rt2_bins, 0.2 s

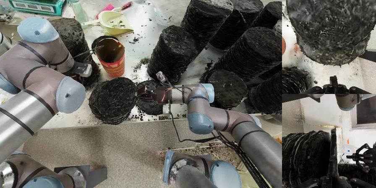R 343 -5 190, 18 92 -35, 7 34 94, 7. L 391 226 198, 0 0 -100, -98 21 0, 0. Camera 82 2 749, 43 -7 -90, -8 -100 4

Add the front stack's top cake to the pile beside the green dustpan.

0 128 128 136 128 128 128 255 128 128 128 128 128 128 254
